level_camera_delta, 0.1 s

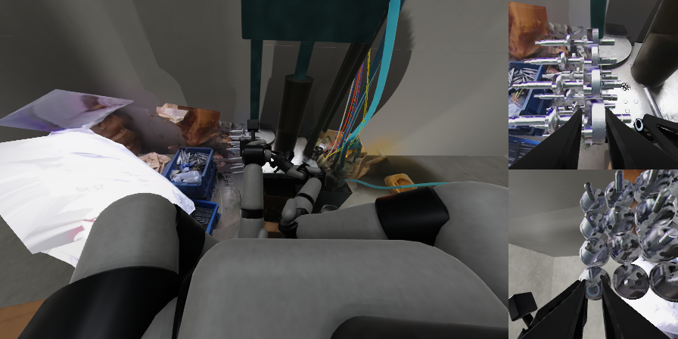R 74 434 530, -76 -18 62, -24 97 -1, 17. L 3 393 525, -2 50 87, 100 0 3, 26. Base. Camera 605, 2 72 69, 100 -3 0

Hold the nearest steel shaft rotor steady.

R500500500500500500496 L500500500500500500497
